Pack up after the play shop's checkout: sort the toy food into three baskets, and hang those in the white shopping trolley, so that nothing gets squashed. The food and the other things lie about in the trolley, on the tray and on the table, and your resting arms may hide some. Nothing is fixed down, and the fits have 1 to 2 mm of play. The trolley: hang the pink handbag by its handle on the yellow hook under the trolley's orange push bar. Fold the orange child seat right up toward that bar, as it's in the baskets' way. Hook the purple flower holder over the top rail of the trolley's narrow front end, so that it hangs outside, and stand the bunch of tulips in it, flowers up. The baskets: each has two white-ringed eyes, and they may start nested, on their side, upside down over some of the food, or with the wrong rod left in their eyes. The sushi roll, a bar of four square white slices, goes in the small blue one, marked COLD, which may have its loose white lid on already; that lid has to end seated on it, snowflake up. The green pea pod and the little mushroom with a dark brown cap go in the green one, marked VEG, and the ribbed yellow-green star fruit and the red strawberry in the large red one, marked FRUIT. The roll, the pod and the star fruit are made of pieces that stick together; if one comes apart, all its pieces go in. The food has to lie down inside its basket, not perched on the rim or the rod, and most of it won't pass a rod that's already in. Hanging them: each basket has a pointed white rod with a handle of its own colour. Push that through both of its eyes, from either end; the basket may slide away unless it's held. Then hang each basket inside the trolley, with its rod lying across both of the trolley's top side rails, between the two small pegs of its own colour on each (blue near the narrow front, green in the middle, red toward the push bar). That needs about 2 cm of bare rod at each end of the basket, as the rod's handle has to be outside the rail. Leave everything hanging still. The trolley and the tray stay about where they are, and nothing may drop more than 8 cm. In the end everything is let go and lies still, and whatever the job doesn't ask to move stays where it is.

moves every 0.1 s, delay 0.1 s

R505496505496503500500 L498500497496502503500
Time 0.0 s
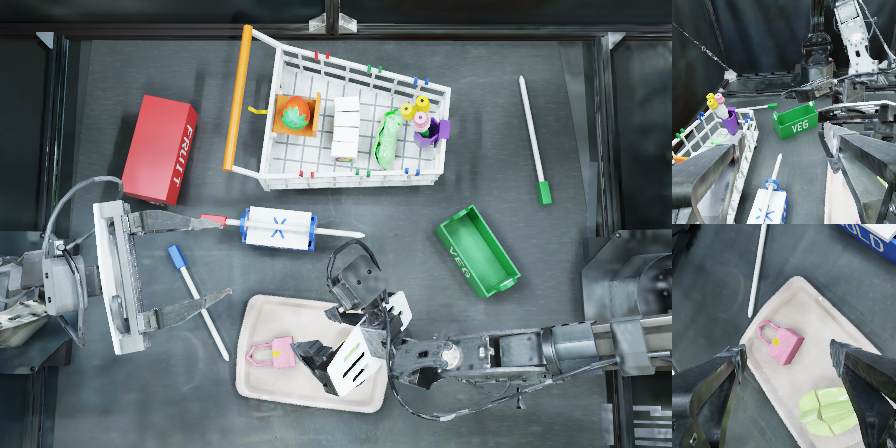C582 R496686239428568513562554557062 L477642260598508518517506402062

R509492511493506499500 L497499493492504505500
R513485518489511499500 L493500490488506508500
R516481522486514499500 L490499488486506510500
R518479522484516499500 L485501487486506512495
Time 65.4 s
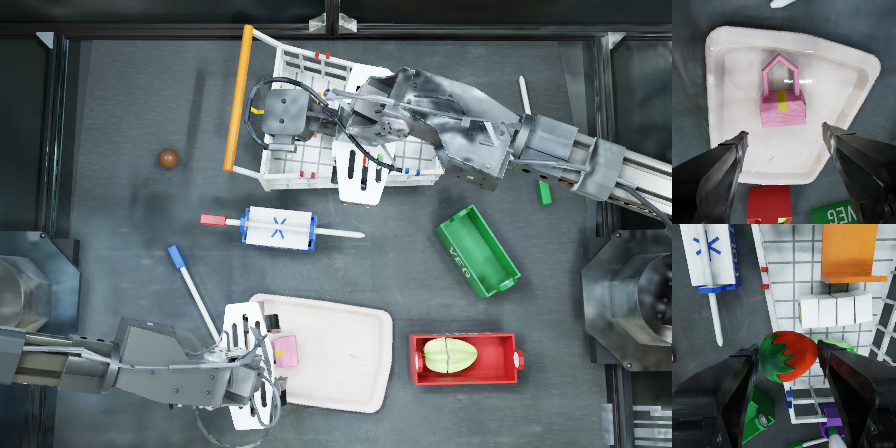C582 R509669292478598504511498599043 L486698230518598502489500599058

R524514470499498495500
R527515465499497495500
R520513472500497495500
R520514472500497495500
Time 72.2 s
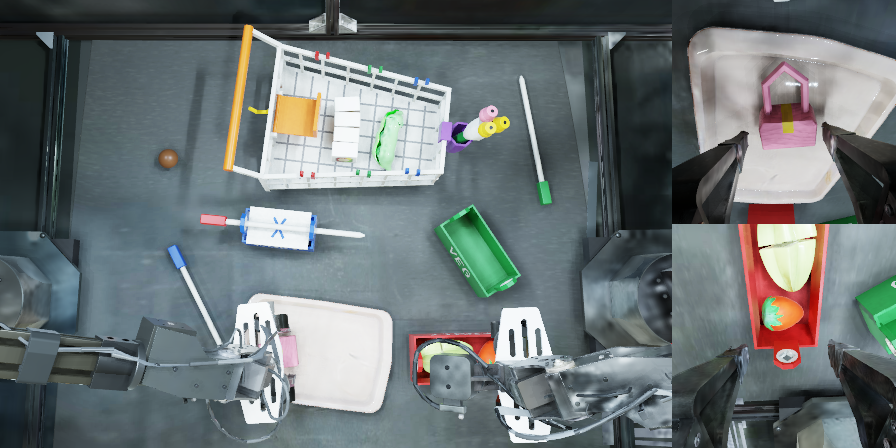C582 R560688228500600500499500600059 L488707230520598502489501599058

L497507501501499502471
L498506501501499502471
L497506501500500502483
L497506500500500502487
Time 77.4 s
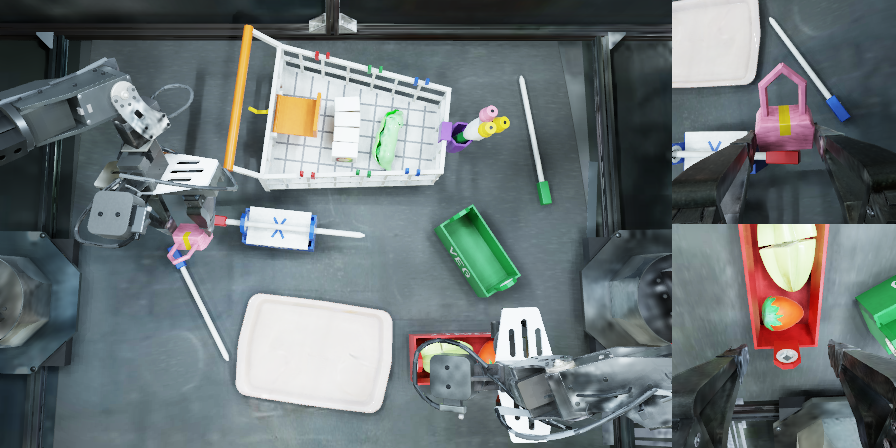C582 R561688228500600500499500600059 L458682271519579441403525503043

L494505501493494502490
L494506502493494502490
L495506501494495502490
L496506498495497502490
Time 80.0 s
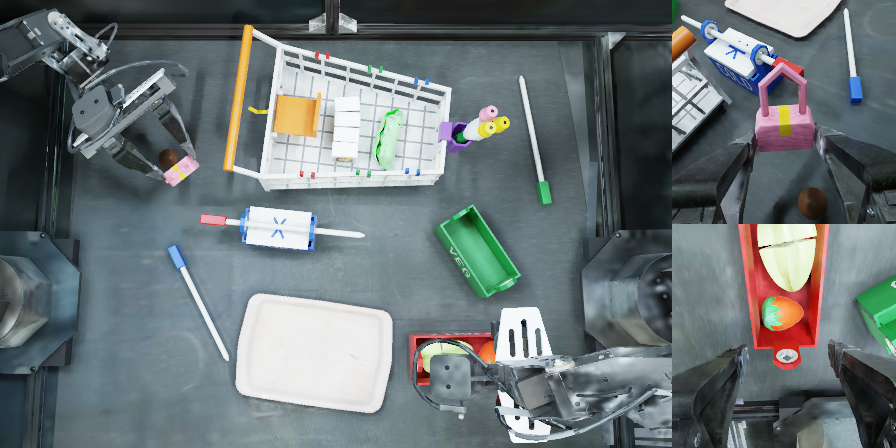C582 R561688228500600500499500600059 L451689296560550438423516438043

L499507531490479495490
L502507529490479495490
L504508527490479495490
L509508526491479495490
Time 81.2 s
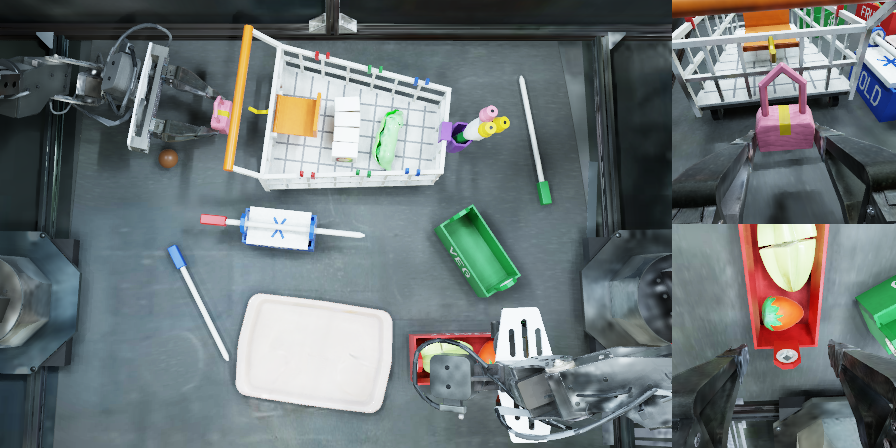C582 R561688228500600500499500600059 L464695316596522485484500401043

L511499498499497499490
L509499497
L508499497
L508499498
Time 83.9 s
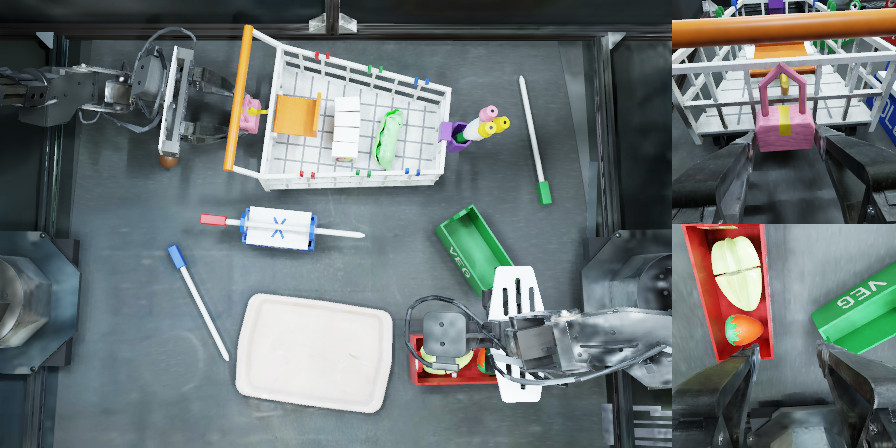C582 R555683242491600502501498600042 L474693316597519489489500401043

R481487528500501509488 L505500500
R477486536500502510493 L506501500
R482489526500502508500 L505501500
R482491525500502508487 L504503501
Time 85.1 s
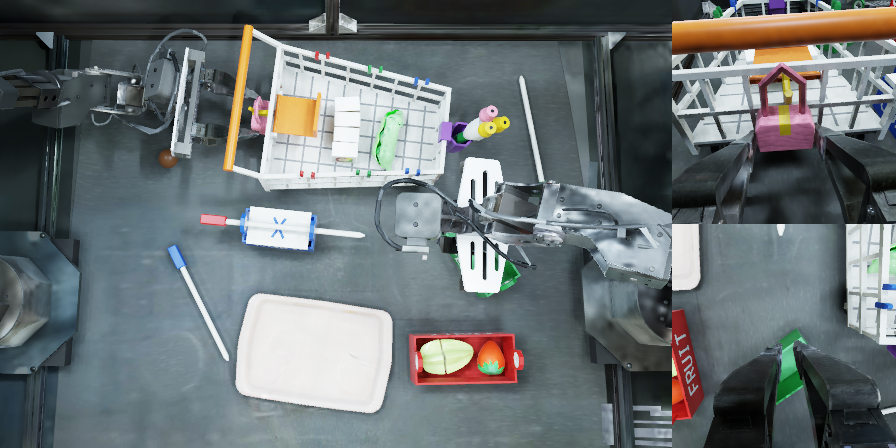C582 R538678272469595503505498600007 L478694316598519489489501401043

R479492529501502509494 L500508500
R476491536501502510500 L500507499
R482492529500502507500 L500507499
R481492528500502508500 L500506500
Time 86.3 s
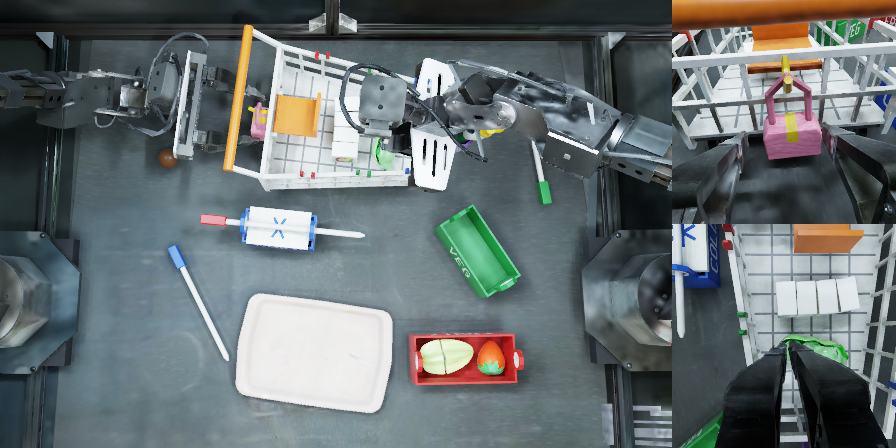C582 R519677302448585505510500599000 L478697316598519489489501401057

R473500526501501510500 L498504497
R475500523501502509500 L498504497
R479500517501502507500 L498504497
R481502510501501505500 L498503498
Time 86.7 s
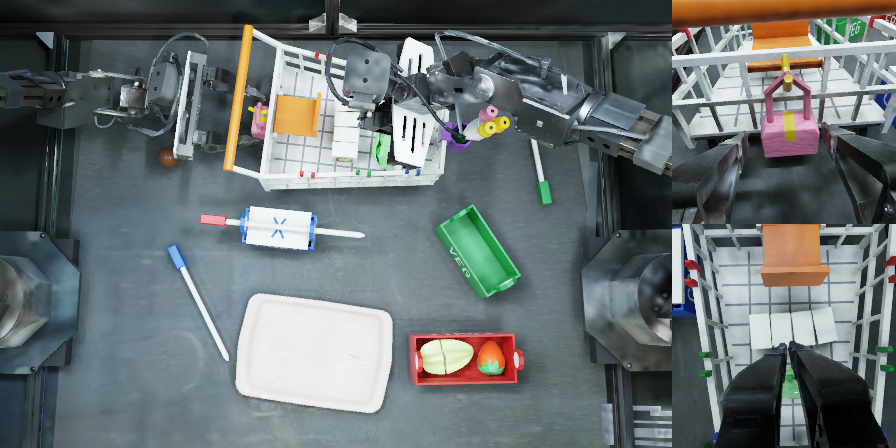C582 R513679308442581506511501599000 L478697316598519489489501401057

R486499505501500504500 L491501500
R491494503501500503500 L485499502
R494491501 L482497504
R495491500 L483495505
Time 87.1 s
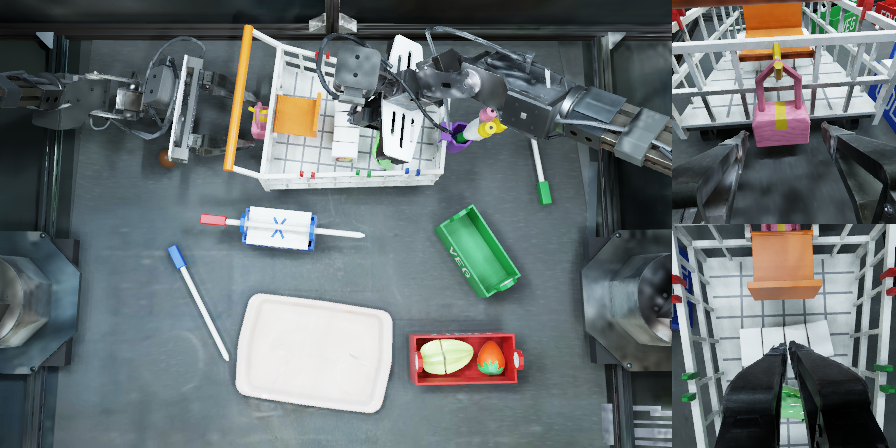C582 R509682311440580506512501599000 L475698314597520488488499401057

R495491500 L489495504
R495491500 L492494504
R496492500 L492494503
R497494499 L491495504
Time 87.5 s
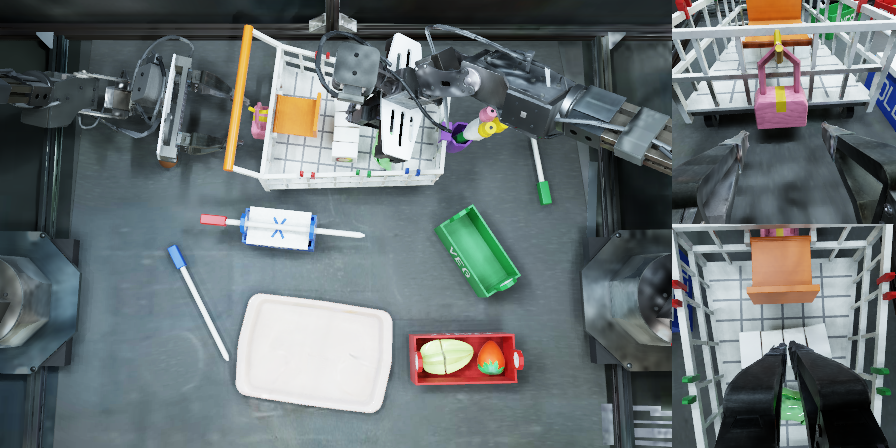C582 R509681311440579507512501599000 L472699315597521488488498401057

R498495499 L490495504
R499496499 L490496504
R499497500 L492496503
R500497500 L495496503
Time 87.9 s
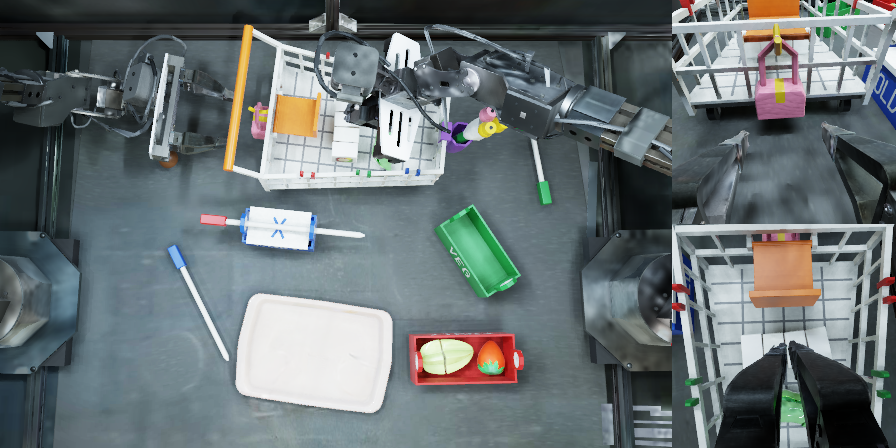C582 R508681311439579507512501599000 L469699315597521488488499401057

R500497500 L497496502
L498495502
L498495503
L499495502
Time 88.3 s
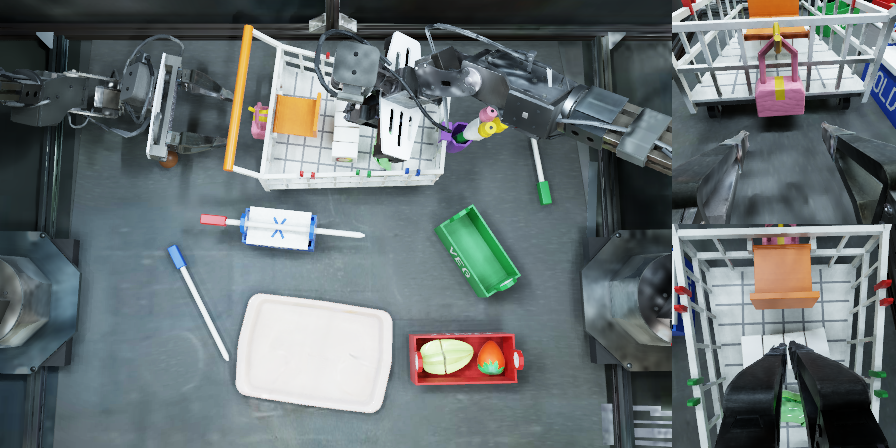C582 R508680311439579507512500599000 L468699315597520488488499401057

L499496501
L500498501
hold
hold
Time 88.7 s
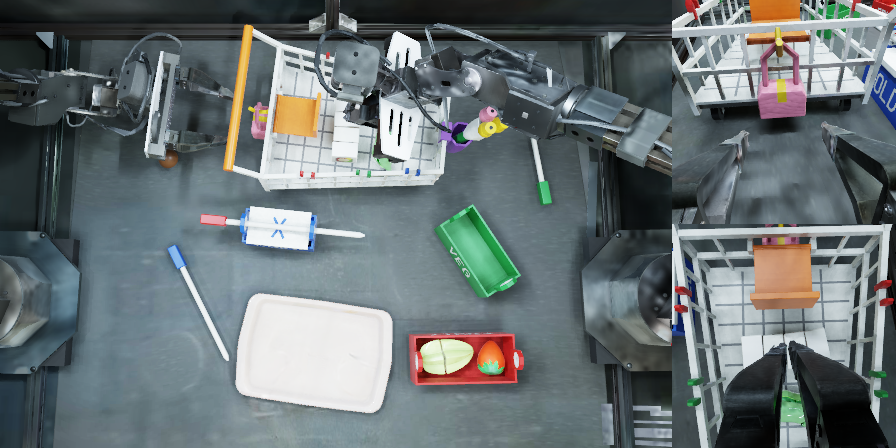C582 R508680311439579507512500599000 L468698316597520489489500401057

hold
R495509499
R491518498
R487523499
R487525500
R487523501
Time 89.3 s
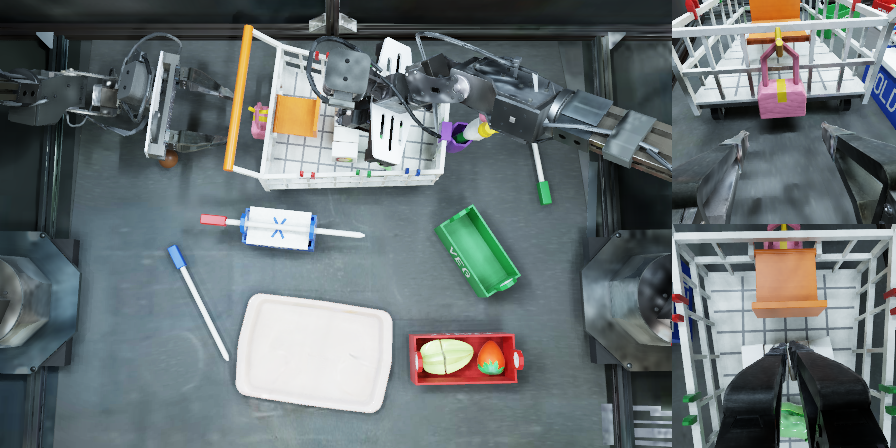C582 R505683311438578508512500599000 L468698316597520489489500401057

R487522501
R488517502
R489514502
R492501501500499500500
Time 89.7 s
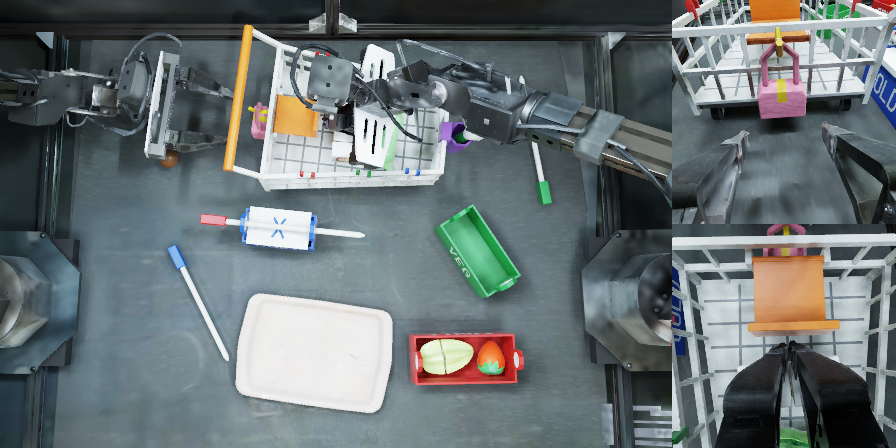C582 R500688311438578507511500599000 L468698316597520489489500401057

R495490501
R495484500
R494479500
R491481500
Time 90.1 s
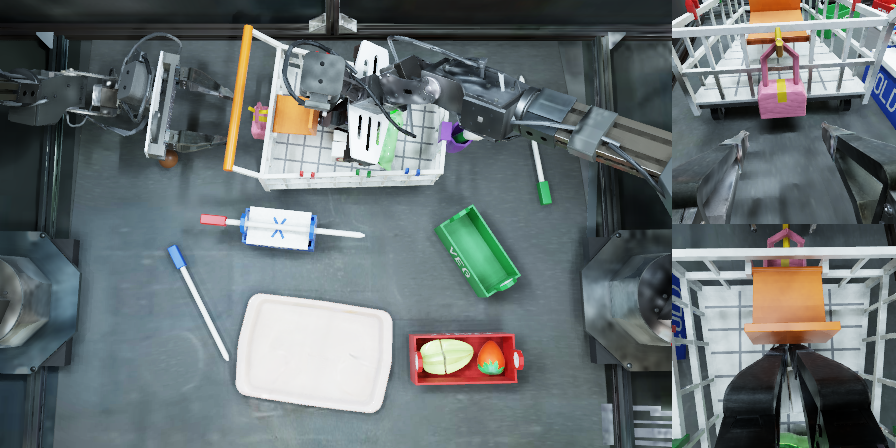C582 R499686312439579507511500599000 L468698316597520489489500401057

R490485500500500500500
R488487499
R486487499
R485490500
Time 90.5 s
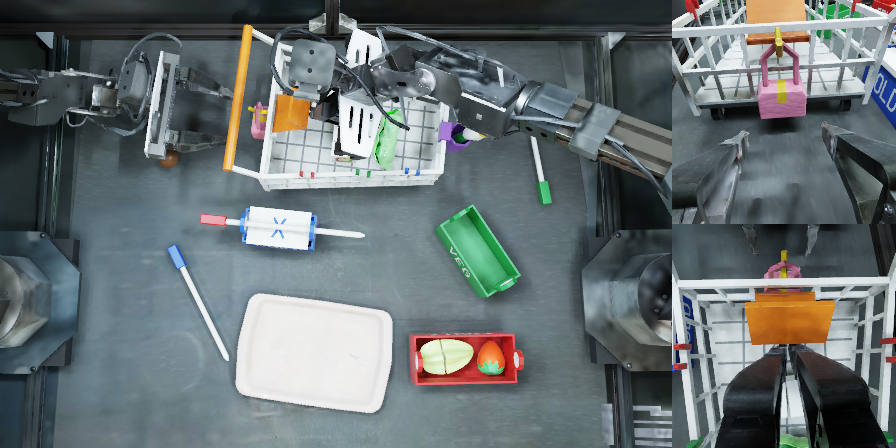C582 R496679312438578507511499599000 L468698316597520489489500401057

R485493500
R485496501
R485497502
R487500501
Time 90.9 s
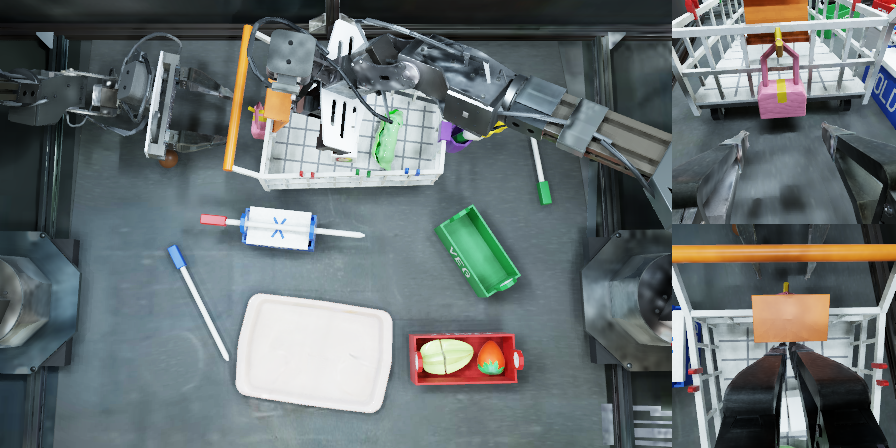C582 R490674313438578507510499599000 L468698316597520489489500401057

R489501502
R491503501
R493504500
R495505501
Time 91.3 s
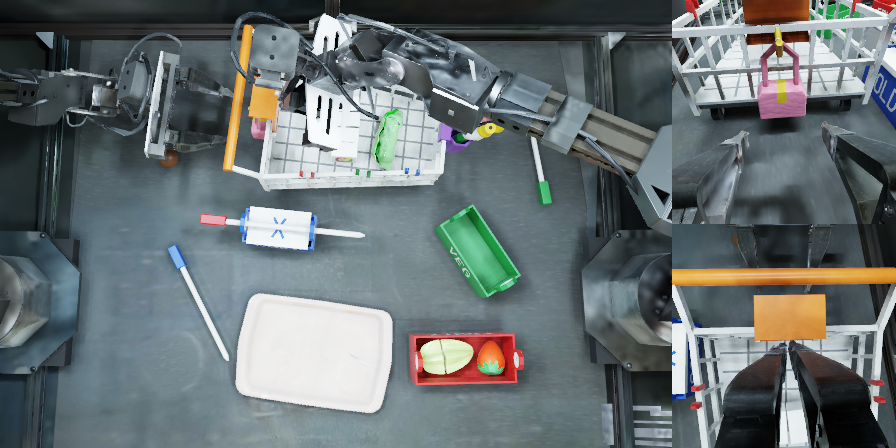C582 R487673313438578507510499599000 L468698316597520489489500401057

R496505500
R497505502
R499505503499502500500
R499504504
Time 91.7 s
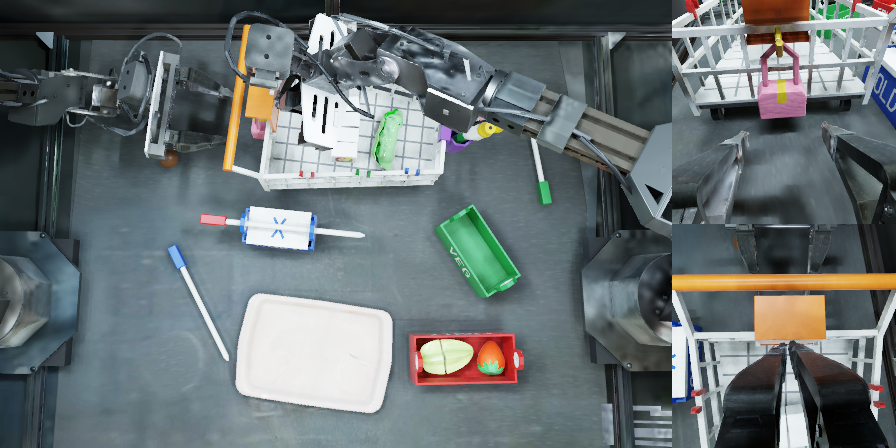C582 R486673313438578507510499599000 L468698316597520489489500401057

R500504503
R508497501
R517490500
R520486500
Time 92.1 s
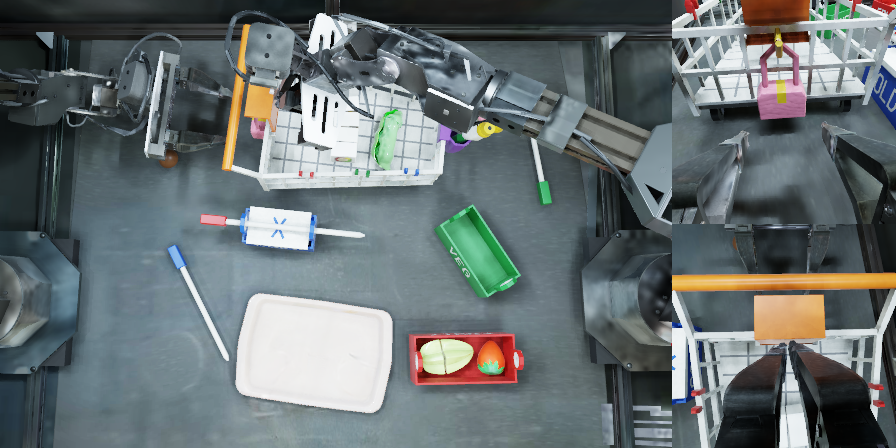C582 R486672313438578507511499599000 L468698316597520489489500401057

R519485501
R514493503
R509499504
R506503503
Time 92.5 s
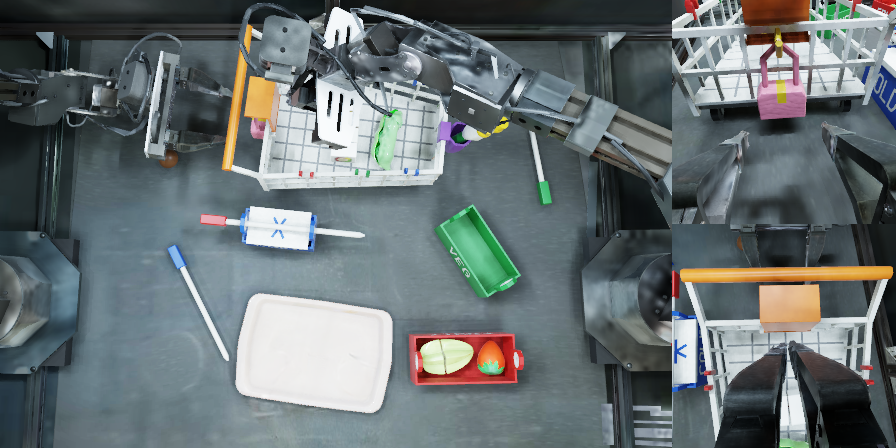C582 R490667312437578508511499599000 L468698316597520489489500401057

R506503503
R506503503
R506503503
R505502503
R503501502
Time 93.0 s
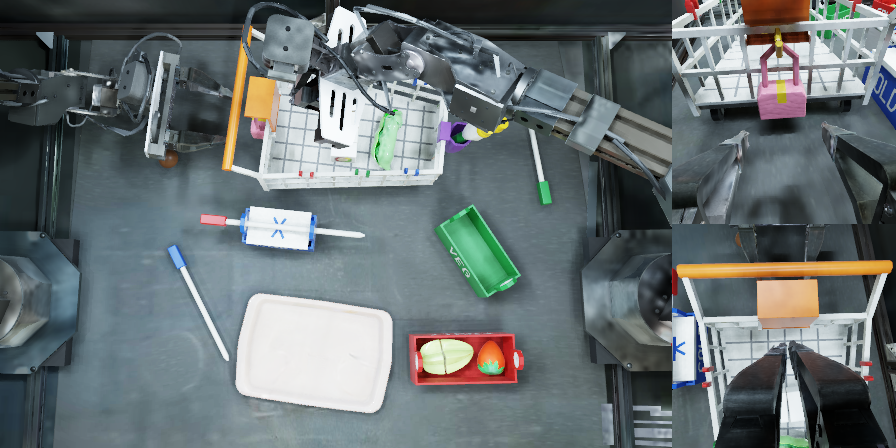C582 R491668313438578508512500599000 L468698316597520489489500401057

hold
hold
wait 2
R500500500487516501500
R500499500475531503500
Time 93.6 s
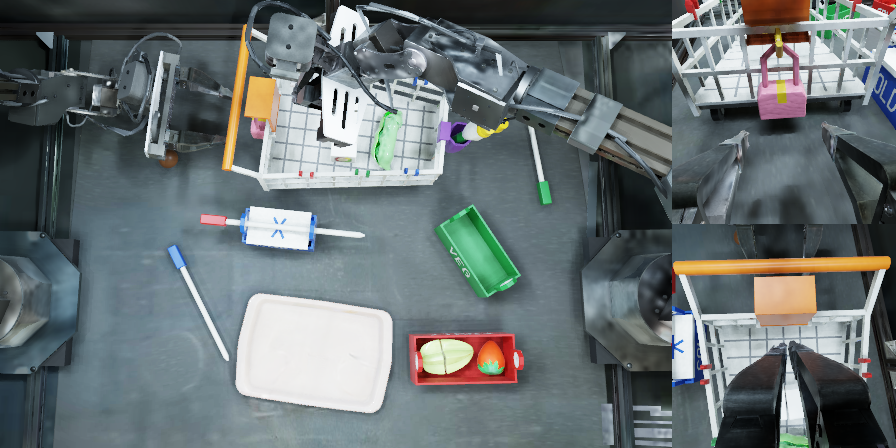C582 R491668313438578507515502599000 L468698316597520489489500401057

R499500501468540504500
R499499502468541504500
R498499502468542505500
R498499502468542505500
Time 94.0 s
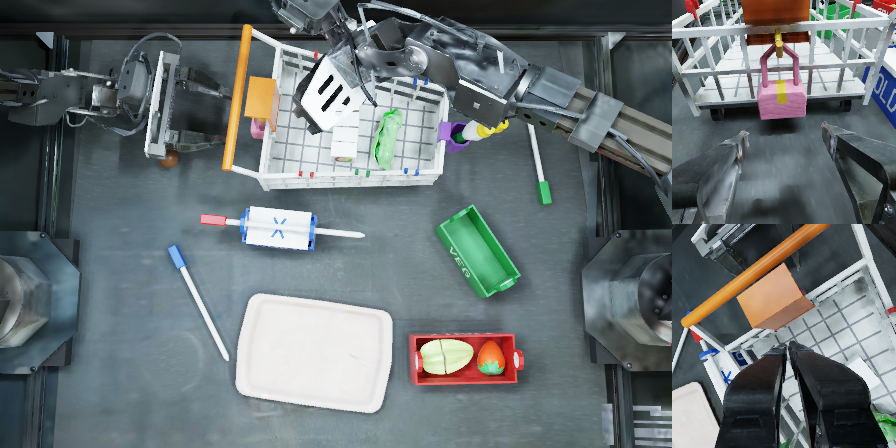C582 R492668312439579507553534578000 L468698316597520489489500401057

R498500501467541505500
R499500502468541504500
R500501502468541504500
R500502502468541504500
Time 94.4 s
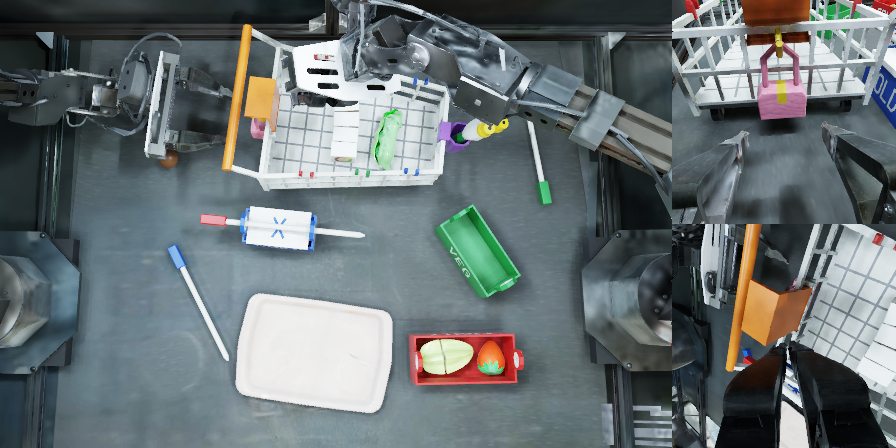C582 R491667313438578507579561511000 L468698316597520489489500401057

R500501501468541504500
R500500501468542504500
R501501493478529501514
R503503485487516499508
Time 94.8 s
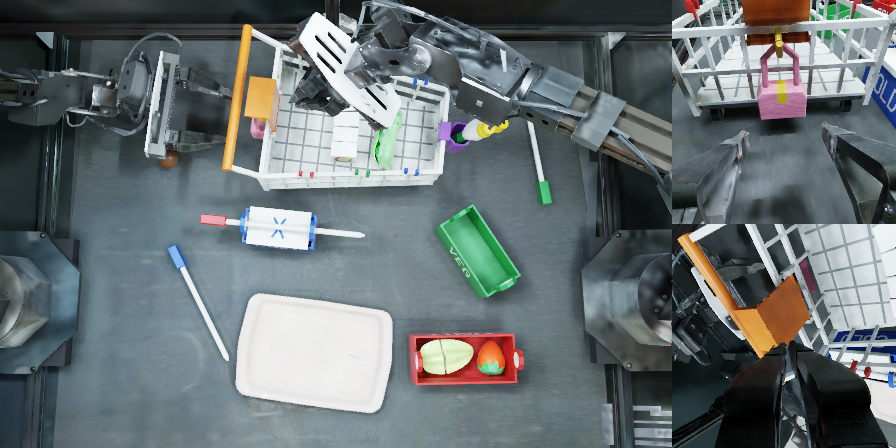C582 R491668313439579508564555447002 L468698316597520489489500401057

R505506475490512496512
R505506467489514495507
R506509463489515494515
R507510464489515494511
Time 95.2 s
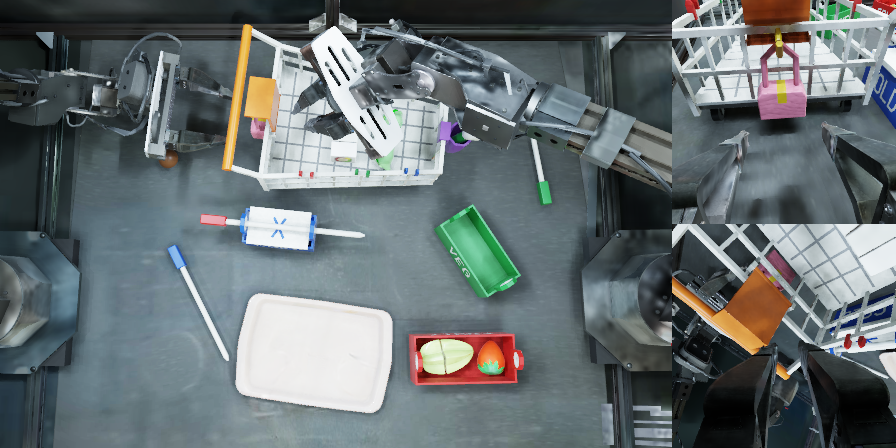C582 R494669306443582507552542426017 L468698316597520489489500401057

R508511464489515494515
R509511465489516494510
R508512466489517494513
R508514466490517493509
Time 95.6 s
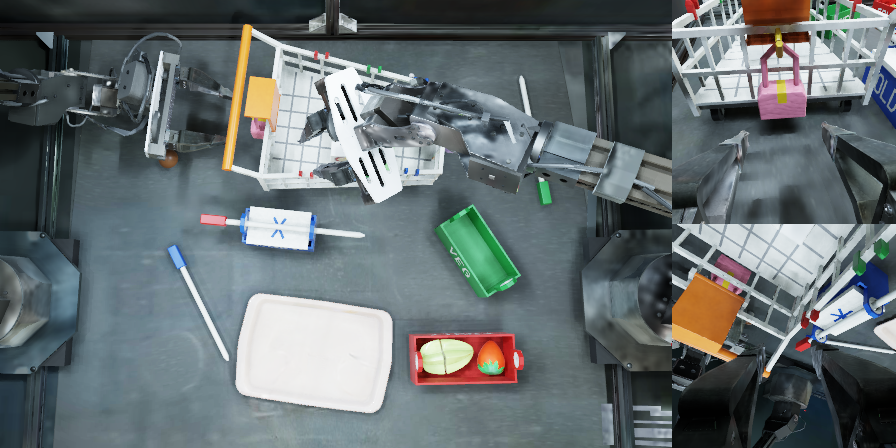C582 R497671296449586507537529412033 L468698316597520489489500401057

R508514465490517493505
R508515465491516493500
R507518468492516493500
R506520472493514493500
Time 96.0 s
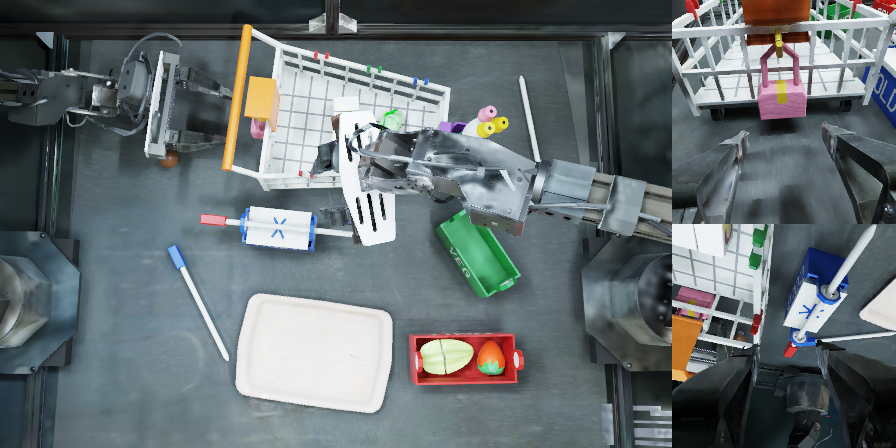C582 R500675283457590506513512402041 L468698316597520489489500401057

R504519477494511494500
R501519483495510495500
R500519487496509495500
R499521489496508495500
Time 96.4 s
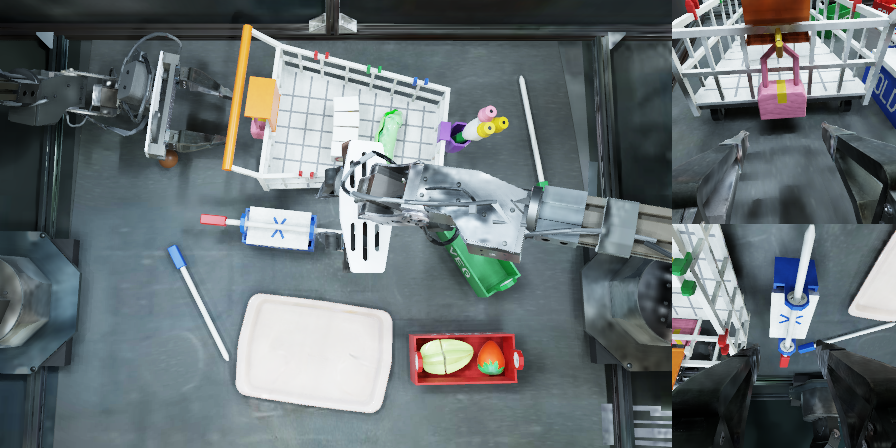C582 R500678276461592505497504400041 L468698316597520489489500401057

R499518491497505495500
R499517494499502496500
R498517496500501497500
R497516497
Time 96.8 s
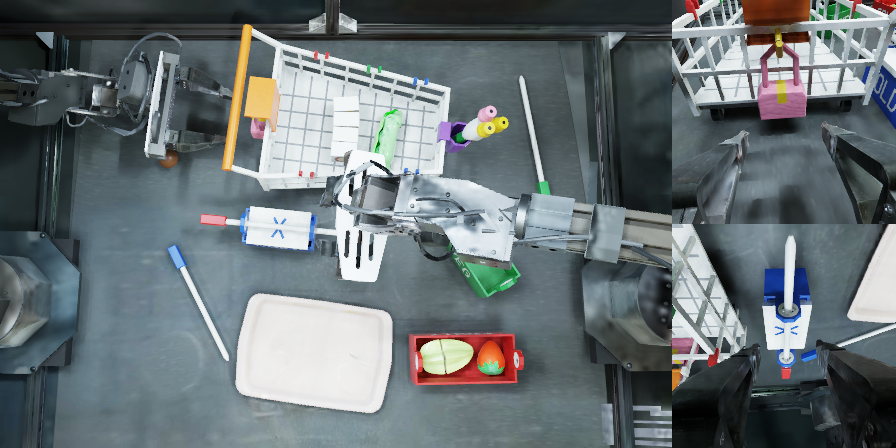C582 R500681275464593505490501400041 L468698316597520489489500401057

R497518497500500498500
R498518497
R500517496499500497500
R501514496499500497500
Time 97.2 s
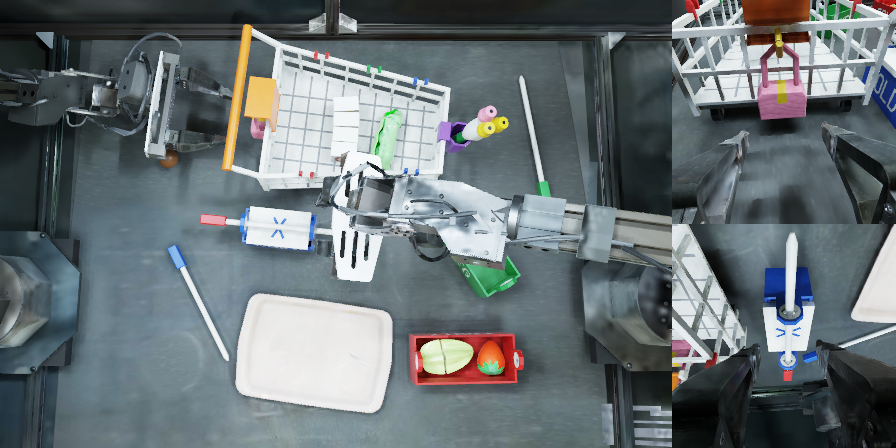C582 R499683275463593505489501401041 L468698316597520489489500401057

R502513497500500497500
R502513497500500497500
R501512497500500497500
R500508496
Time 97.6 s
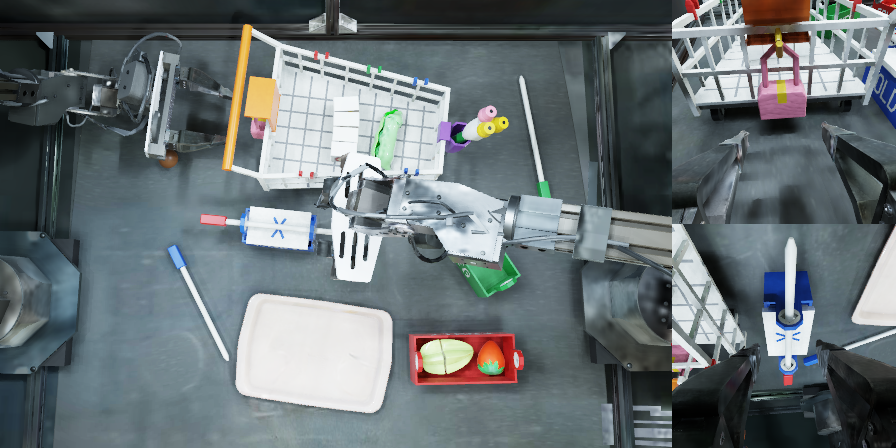C582 R499684275464593505489501401041 L468698316597520489489500401057

R500504497
R500502499
hold
hold
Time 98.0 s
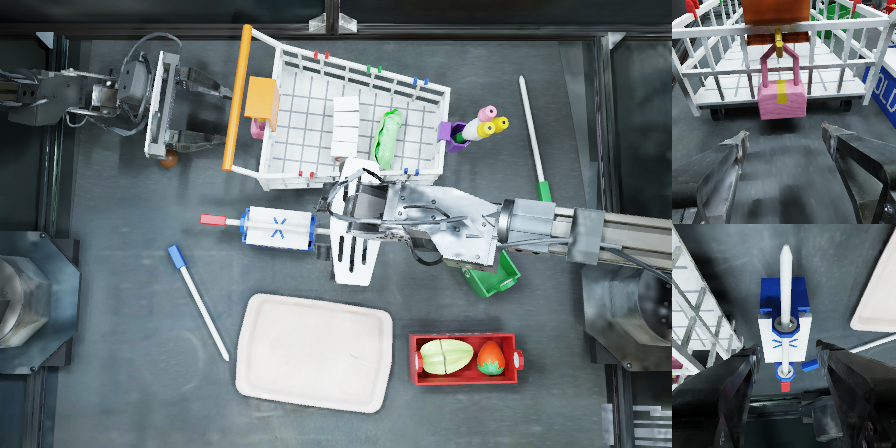C582 R499686274466594505489501401041 L468698316597520489489500401057

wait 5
R497509500
R494518500
R490518501499500501500
R487514501500500502500
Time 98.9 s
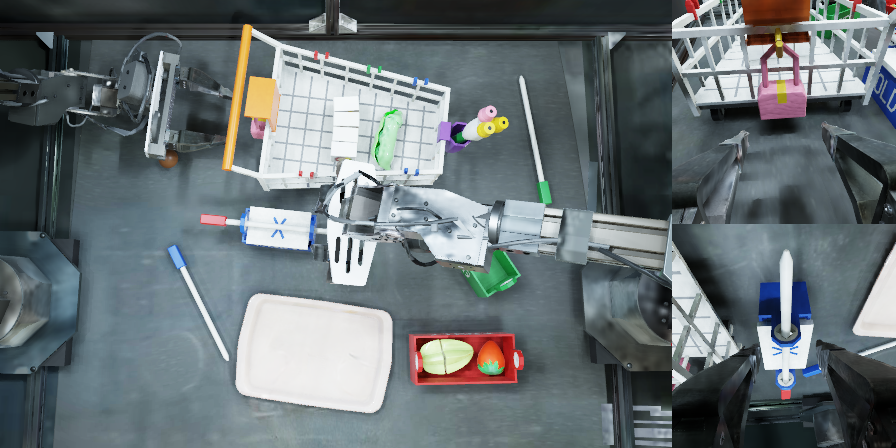C582 R498690274466594505489501401041 L468698316597520489489500401057

R489509502
R490505501
R492502501
R493500501
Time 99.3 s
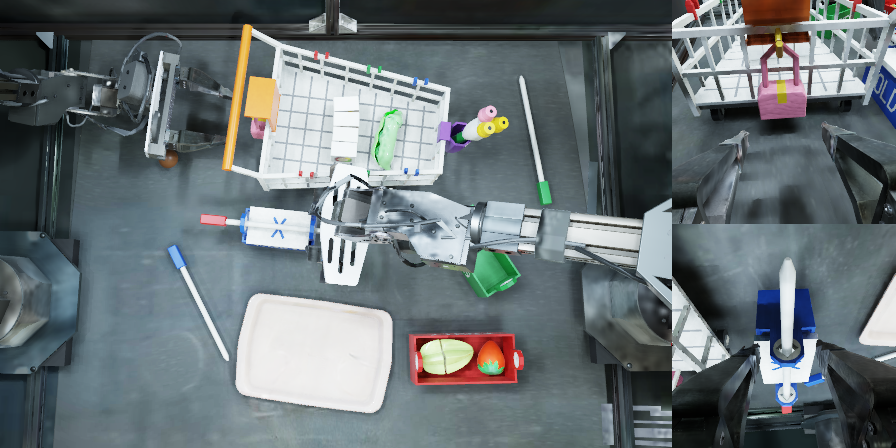C582 R496695274466594504489501401041 L468698316597520489489500401057

R494498501
R495497501
R498499501500500501470
R501502501500500500470
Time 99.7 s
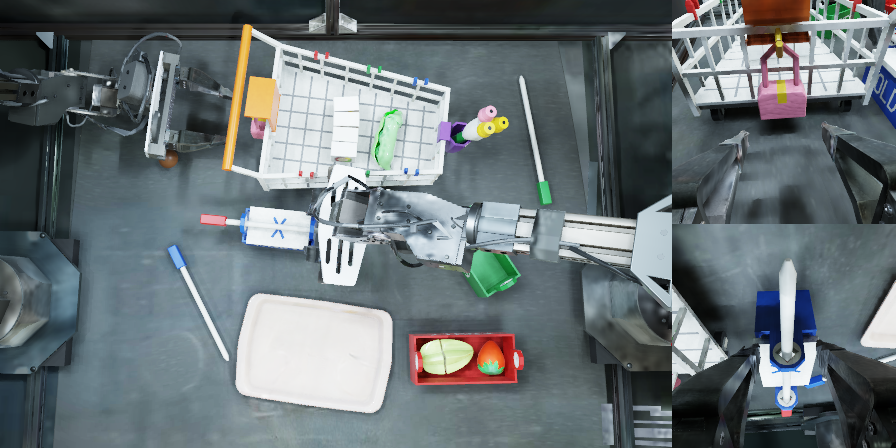C582 R496696274466594504489501401035 L468698316597520489489500401057

R501501501500500500482
R501500501500499500486
R501500501500499500486
R501500500500500500486
R500489501
R499477501500500501490
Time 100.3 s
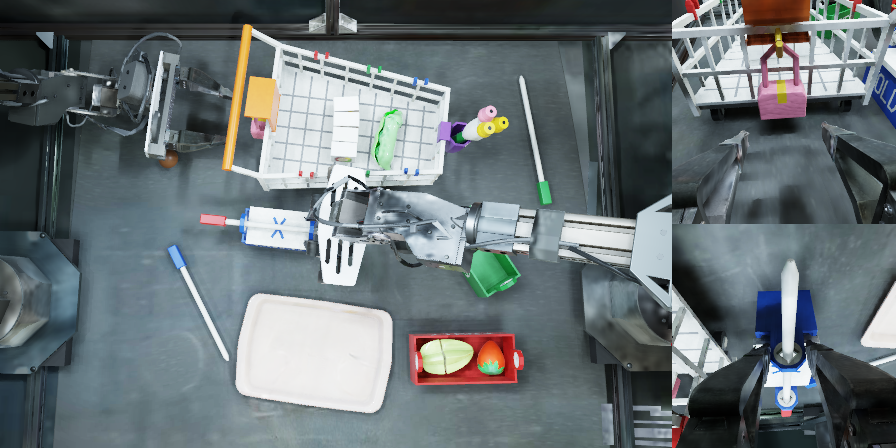C582 R496696274466594504489501401025 L468698316597520489489500401057

R499475500
R498476501501500502490
R496479502
R495483502
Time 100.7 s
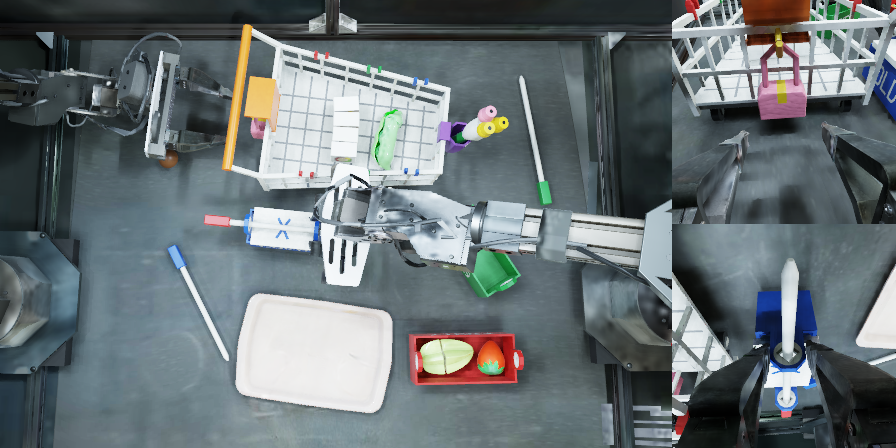C582 R498694274469595504489501401025 L468698316597520489489500401057

R494485501500500503490
R494485502500500504490
R494485502501500504490
R494486502501500504490
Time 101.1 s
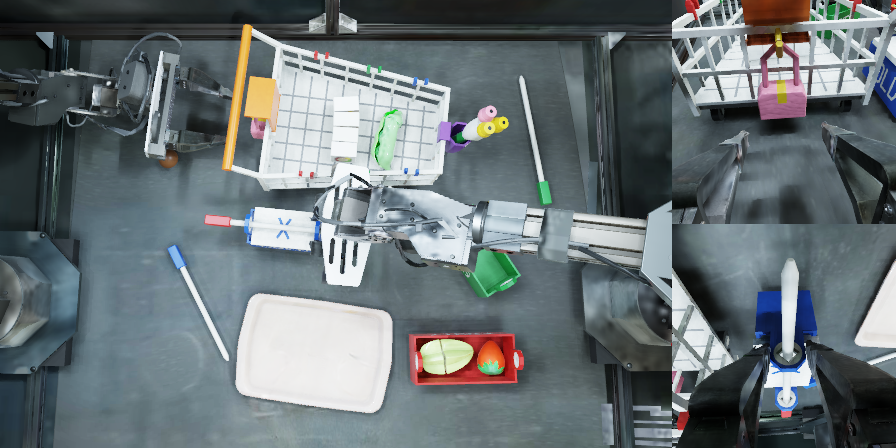C582 R498693273469595504489500401025 L468698316597520489489500401057

R495489502
R497493501
R498496501
R499498501
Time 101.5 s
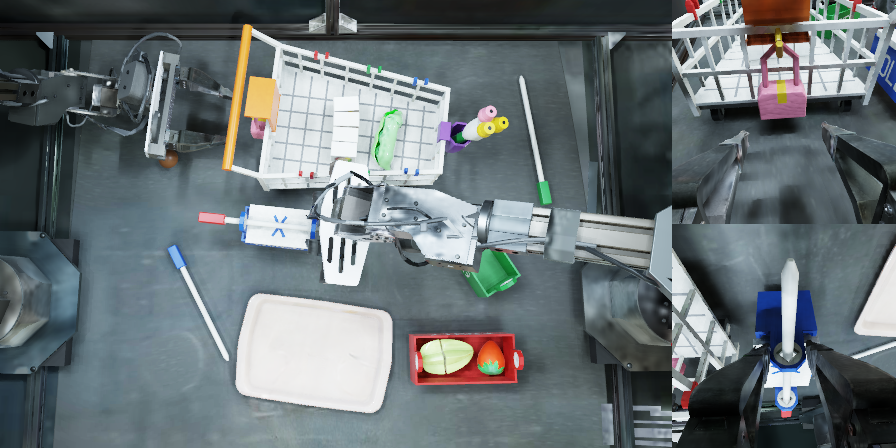C582 R497690274466594504489501401025 L468698316597520489489500401057

hold
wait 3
R513501499500498499490 L490492500500499504500
R526501498499496498490 L480485499500498509500
R538501496499494498490 L478478491500497512490
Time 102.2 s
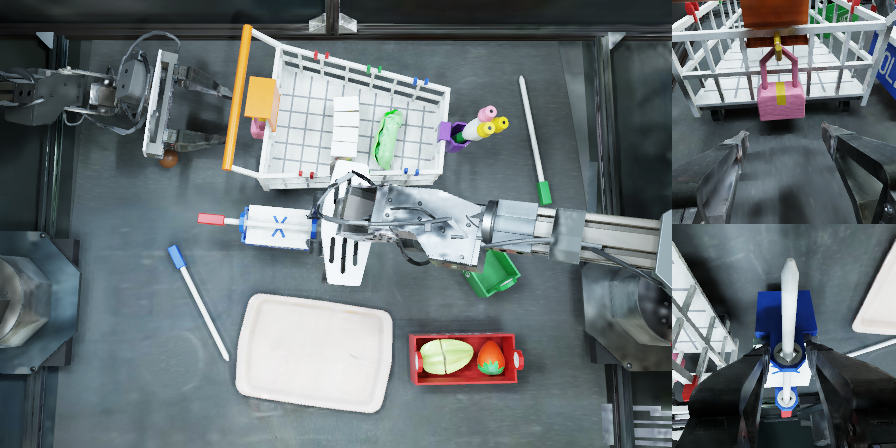C582 R498689273465594504492501400025 L467696316597523489489500401057

R544501495499493498490 L479476482500497513490
R540502493499494498490 L484478479500498512494
R539505492499494498490 L490482473500498512493
R539508493499494498490 L496484467499497512493
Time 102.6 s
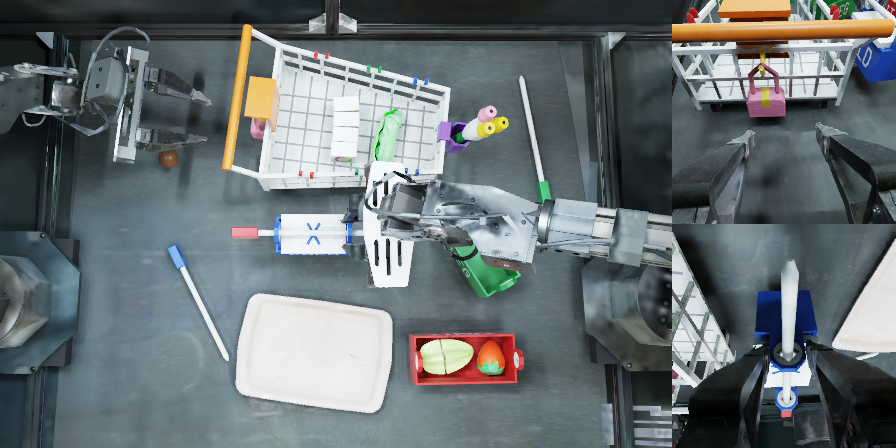C582 R510686271465594501501501400025 L460687311593536493493499400046

R541509493499493498490 L499485461499497513500
R529509496499496497490 L500493473500498509500
R522514497499498497490 L501496474500498508494
R521519496499497497490 L500497469499497510494
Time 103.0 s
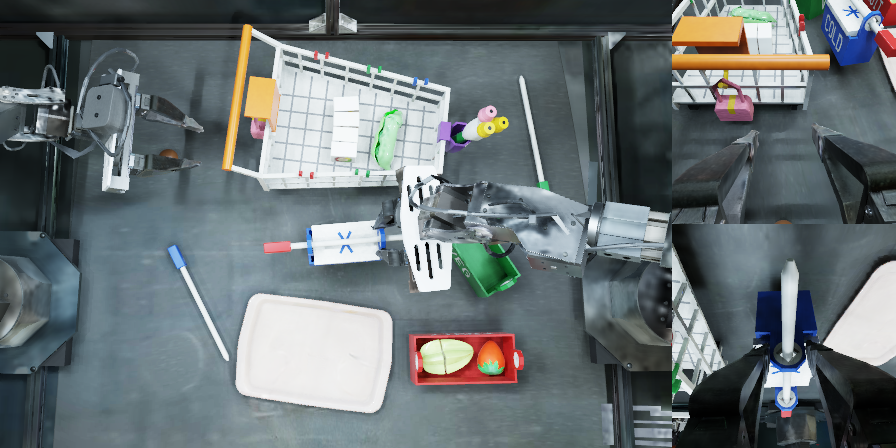C582 R520686270465594498509501400025 L459681300588548497497498400040

R522521496499496497490 L502494461499497512500
R517517498499498497490 L502498474500499509500
R511518498499499497490 L503500474501498509494
R508519498499500497490 L504501471500496511494
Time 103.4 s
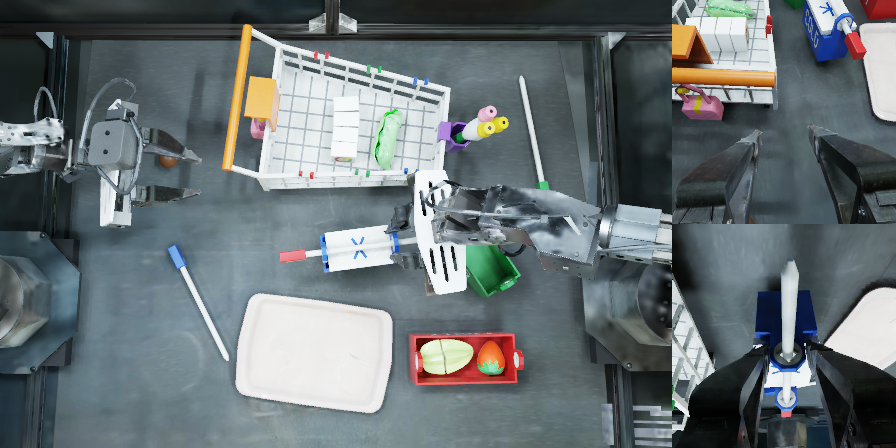C582 R525689269465594497513502401025 L460678289582557499501497400034

R508523498499499496490 L509499462500497513500
R506522498499499497490 L516499465501498513500
R506521497499500497490 L524499471503499512500
R505519498499500497490 L531495476504499511500
